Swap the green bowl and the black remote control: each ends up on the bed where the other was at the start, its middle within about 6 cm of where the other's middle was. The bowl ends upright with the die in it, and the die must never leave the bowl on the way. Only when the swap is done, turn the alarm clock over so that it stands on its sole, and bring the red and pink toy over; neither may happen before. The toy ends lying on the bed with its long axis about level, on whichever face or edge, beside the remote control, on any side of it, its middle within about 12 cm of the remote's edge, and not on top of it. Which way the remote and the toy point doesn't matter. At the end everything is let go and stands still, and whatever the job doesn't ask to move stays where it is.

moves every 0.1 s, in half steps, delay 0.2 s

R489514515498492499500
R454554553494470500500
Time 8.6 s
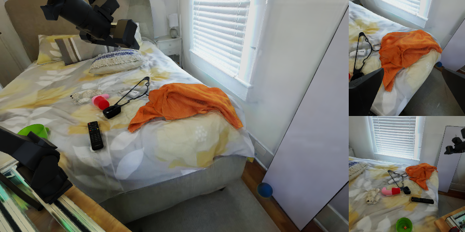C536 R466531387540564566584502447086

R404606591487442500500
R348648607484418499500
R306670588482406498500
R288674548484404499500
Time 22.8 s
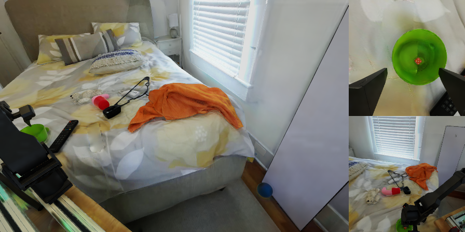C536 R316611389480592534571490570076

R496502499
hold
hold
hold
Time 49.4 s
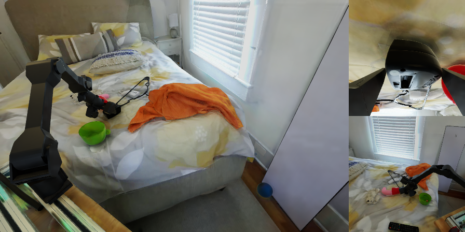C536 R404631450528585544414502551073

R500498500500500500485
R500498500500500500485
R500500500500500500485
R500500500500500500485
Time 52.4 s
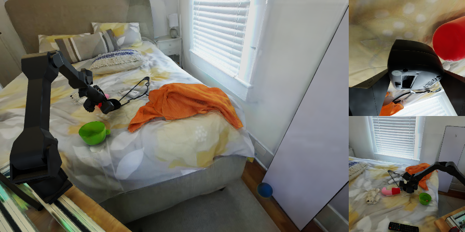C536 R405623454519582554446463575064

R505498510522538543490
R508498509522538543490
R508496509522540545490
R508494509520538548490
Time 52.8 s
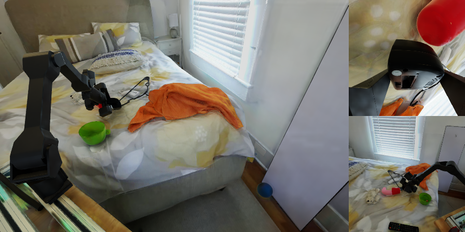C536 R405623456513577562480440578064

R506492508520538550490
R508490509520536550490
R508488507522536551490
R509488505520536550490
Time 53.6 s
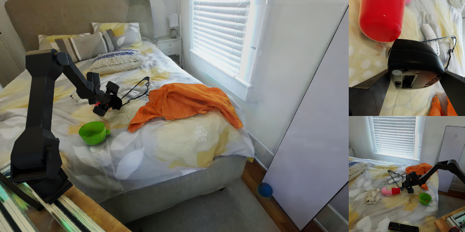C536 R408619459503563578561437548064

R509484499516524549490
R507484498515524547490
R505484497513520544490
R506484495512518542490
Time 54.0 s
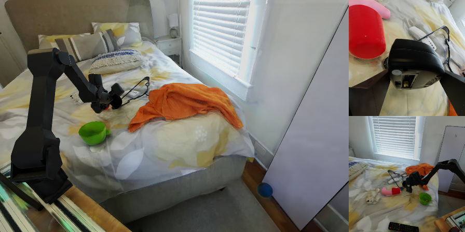C536 R409615459499553585588460525064

R506484495511516539490
R506486495509514537490
R506486495509510532490
R506488495508508528490
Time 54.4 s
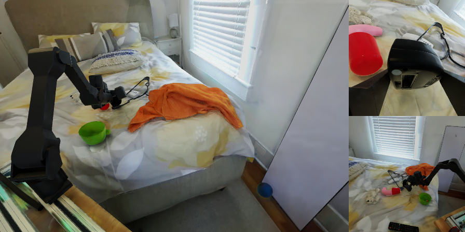C536 R410612458497545589598483512064

R503490497505508523490
R503492499505506518490
R501494498504504514490
R501496498501502509490
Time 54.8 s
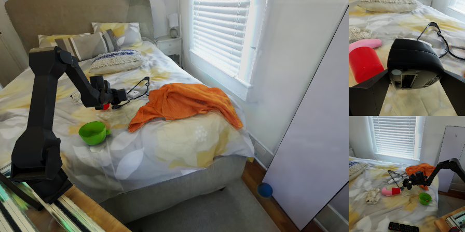C536 R411610458496542591600496506064

hold
hold
hold
hold
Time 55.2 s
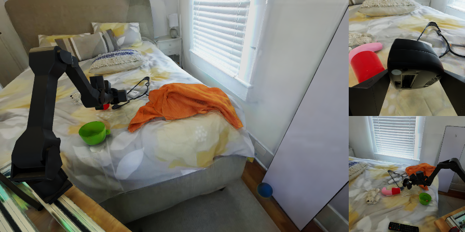C536 R411610458495541591600500506064

hold
R500510500500500500509
R499522502
R500532500
R500532500500500500509
R500532500
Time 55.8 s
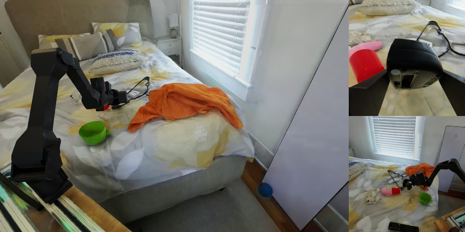C536 R411613458495541591600500506065

R499530496
R499528489498500499500
R500528485496500501500
R501528484494500500500
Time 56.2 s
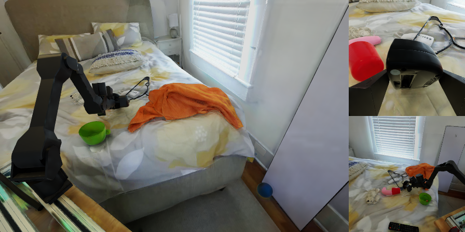C536 R411619457495541591600500506066

R502524486
R501518484496500499500
R501516477494500500500
R500516473492500499500
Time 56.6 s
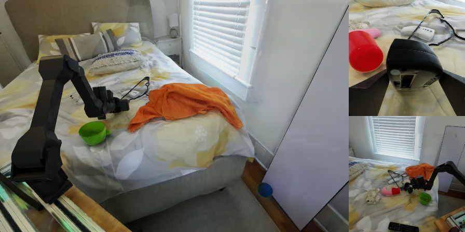C536 R411623454495543590600500505066

R500516473494500500500
R502518473494500500500
R501518477494500500500
R501520477490500499500
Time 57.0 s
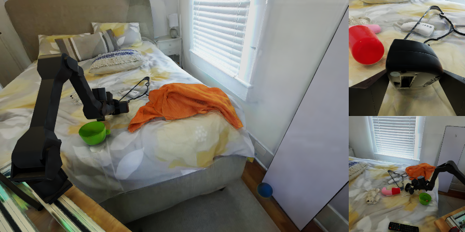C536 R411623450495545589600500505066

R501522477486500498500
R501524477485500500500
R501524477485500500500
R501524477485500500500
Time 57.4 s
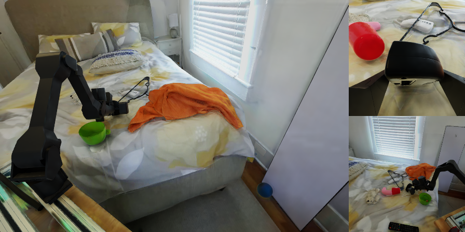C536 R411624448495549587600501505066

R502522480488500498500
R500522479488498498500
R500522481490500499500
R501522484485500500500
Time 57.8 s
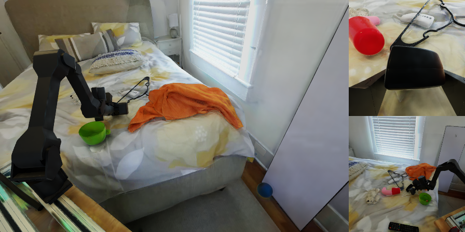C536 R411625446495553585600501505067

R499524483482500498500
R500522485480500498509
R501524484477500499500
R499514489481500500500
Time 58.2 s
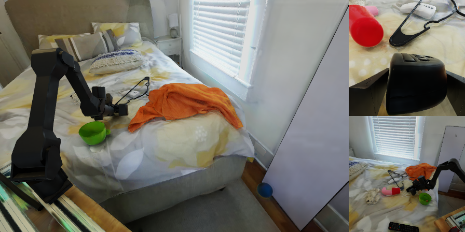C536 R411629442496562578600501505067

R501512490482500498500
R501510492482500498500
R501510492482498498500
R501512490482500498500
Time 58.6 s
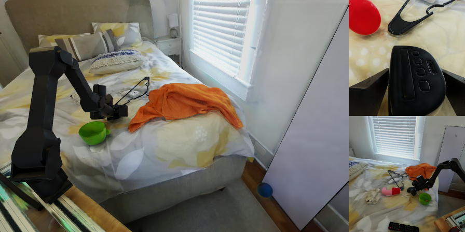C536 R412631441496573569600501505067

R501508492484500499500
R499506496490500499500
R499506496
R499504496
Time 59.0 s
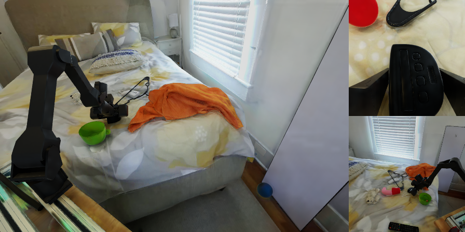C536 R412632440497578562600500505067

R501506496
R501506496
R501506496
R499504497
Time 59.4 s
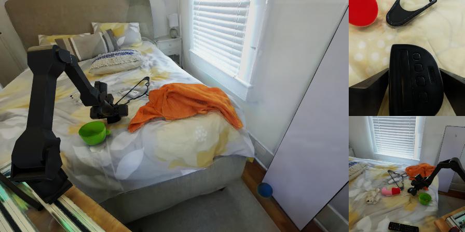C536 R412632440497578562600500505067

R501504498
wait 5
R501500498500500500520
R501498498500500500520
R498496499499500502510
R499490504
R501480498
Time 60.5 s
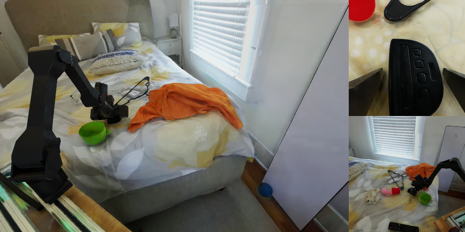C536 R412633438497579561600500505087

R500470494
R499468491
R500474494
R502474494
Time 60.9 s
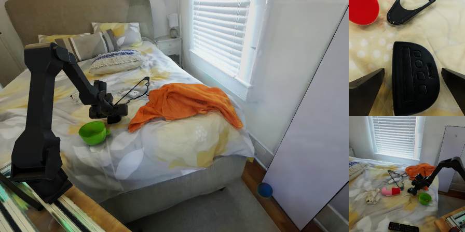C536 R412629437497579561600500505085

R501470492
R499468491
R500474494
R501476492
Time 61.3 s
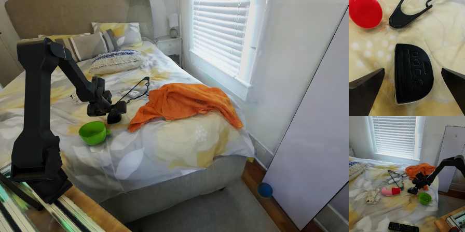C536 R412624436497579561600500505085

R501472492
R501468492
R502472494
R501484498
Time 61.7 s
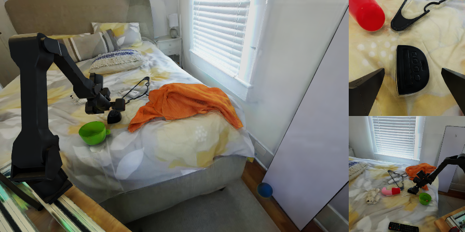C536 R412619434497579561600500505085

R500494500
hold
R499494502
R499496502
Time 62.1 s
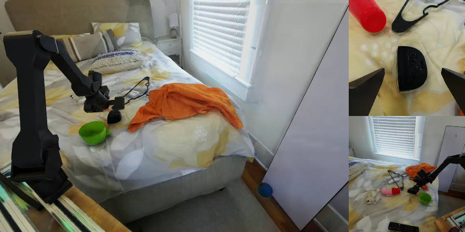C536 R412618434497579561600500505085

R499496502
R499496502
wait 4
R496498505502498501500
R488498519502492501500
R478496537503484499500
R468494553503478499500
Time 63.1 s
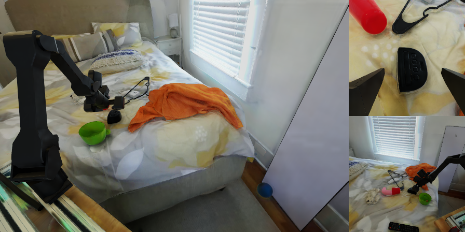C536 R411617435495578562600501506085

R459490564503472499500
R452490571502468501500
R447486573506466500500
R444486570508464501500
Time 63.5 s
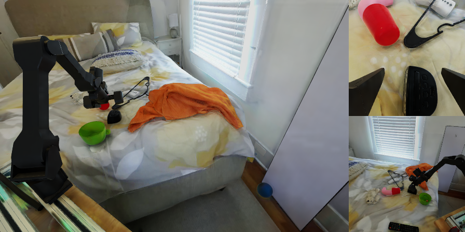C536 R403616447484577561597501525085

R441484565508464501500
R443484560506464500500
R448484551508466501500
R454486540508470501500
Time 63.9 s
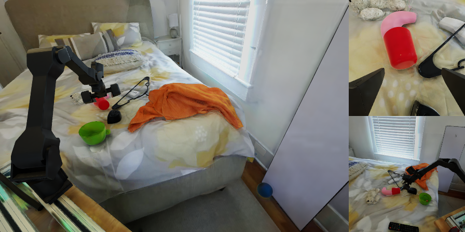C536 R391613462466573559586500550085

R461488530506476500500
R472492521504482499500
R482496511504488501500
R494500505
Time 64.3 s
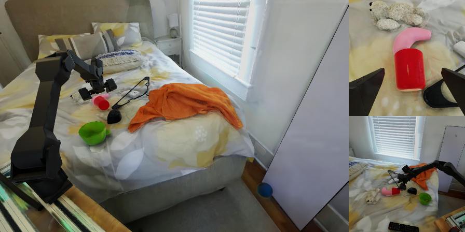C536 R384611468457571556577498563085

hold
hold
hold
hold
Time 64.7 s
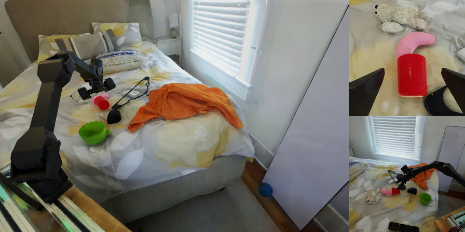C536 R383611468455570556576497565085

R501512504
R496522507
R493530508
R493530508501500498500
R496518507
R496516507
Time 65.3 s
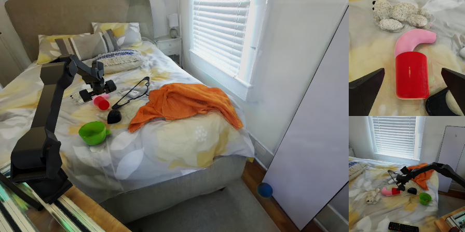C536 R382616469456570555576497565085

R497522510
R494526511501498498500
R494528511
R496518507
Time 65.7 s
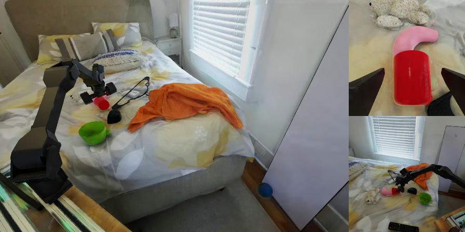C536 R382621471456571556576497565085

R496518507
R495520509
R493526510
R493530510
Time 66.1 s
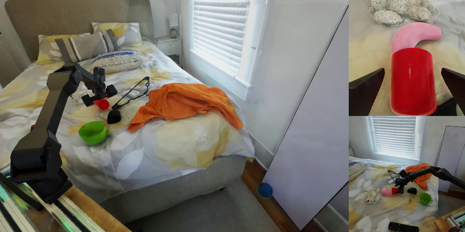C536 R381625472456570556576496565085

R496520507
R498508506
R499506504
R499504502500500500460
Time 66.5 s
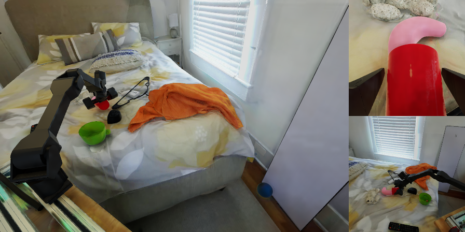C536 R380629474456571555576496565085

R498504499500500500460
R498502499500500500460
R500502500500500500460
R500500500500500500460
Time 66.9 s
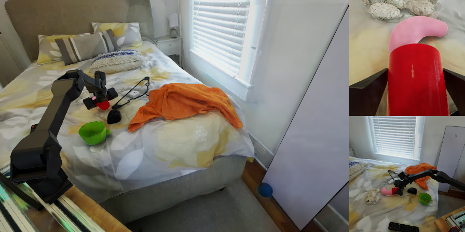C536 R380630474456570556576496565071

R500500500500500500460
R500488500
R500476500
R501470498
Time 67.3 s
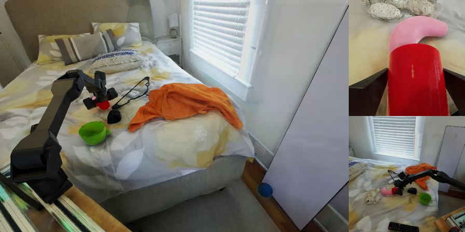C536 R380629474456571555576496565071

R500464500
R500466500
R501472498
R500470500
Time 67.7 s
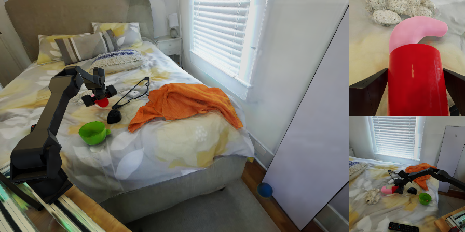C536 R380623474456571555576496565071

R500468500
R500466500
R500466500
R500468500
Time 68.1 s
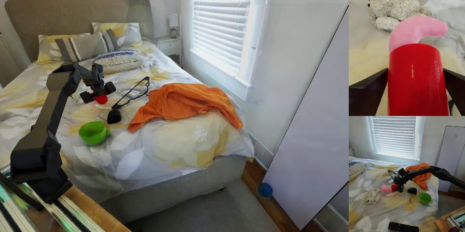C536 R380618474456571555576496565071

R500470500
R500468500
R500466500
R500466500
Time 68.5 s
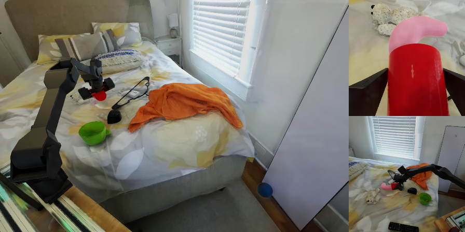C536 R380612474456571555576496565071

R500466500
R502466501
R502468501
R498482499
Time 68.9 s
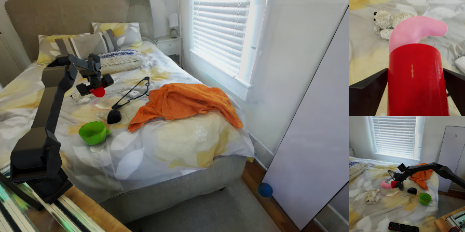C536 R380606473456571555576496565071

R499490502
hold
R499496502
hold
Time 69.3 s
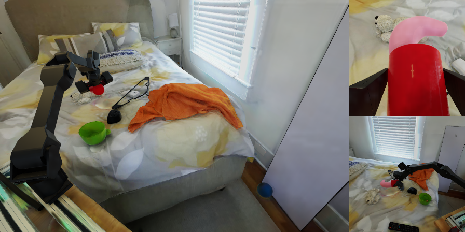C536 R380604474456571555576496565071

hold
R470502490500496500490
R399516462500484500490
R319530417500470500490
R265540373500460500490
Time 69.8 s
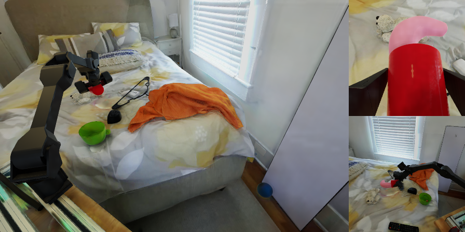C536 R373605471454571554573496568071

R269542347500460500490
R316532353500466500490
R390520398500478500490
R461508458500490500490
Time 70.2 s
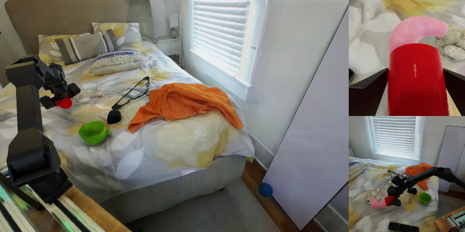C536 R329612443441571539552496585071

R497500495
R503498503
hold
hold
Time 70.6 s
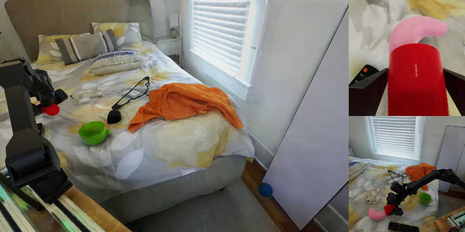C536 R325613438440571537549496587071

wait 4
R502508501
R502514501
R500516500
R500516500
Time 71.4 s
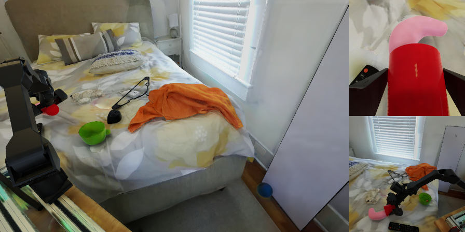C536 R324614438440571537549496587071

R499512502
R499510502
R499508502
R498508499
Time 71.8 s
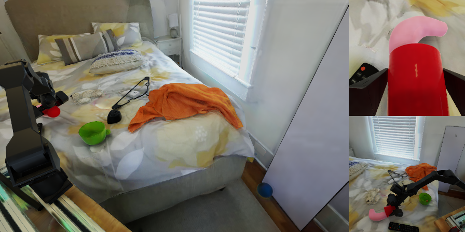C536 R324617438440571537549496587071

R500508500
R498508499
R500510500
R500510500
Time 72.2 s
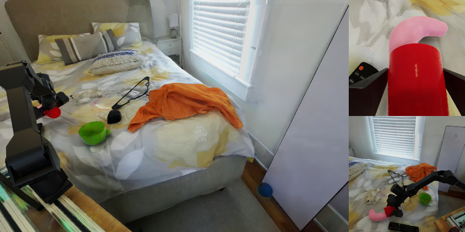C536 R324618438440571537549496587071

R500510500
R499510502
R499510502
R499508502
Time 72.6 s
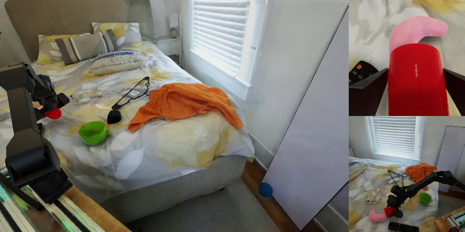C536 R324620438440571537549496587071

R498506499
hold
hold
hold
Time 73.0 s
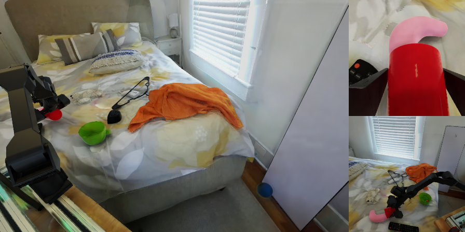C536 R324621438440571537549496587071

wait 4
R500498500500500500516
R500496500500500500516
R501496498500500500516
R501494498
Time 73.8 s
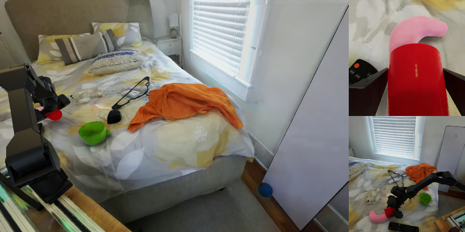C536 R324621438440571537549496587086

R506488495
R511480493
R511474491
R511476491
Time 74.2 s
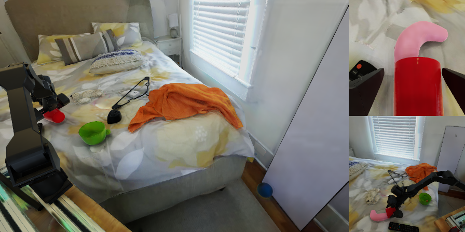C536 R325618437440571537549496587086

R507484492
R508482494
R511480493
R509476490
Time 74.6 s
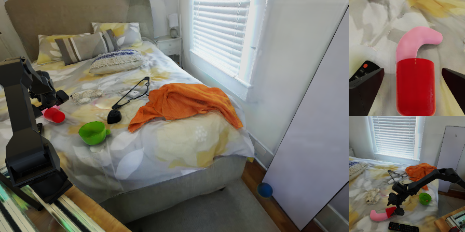C536 R326614436440570537549496587086

R511474491
R509484492
R504496495
hold
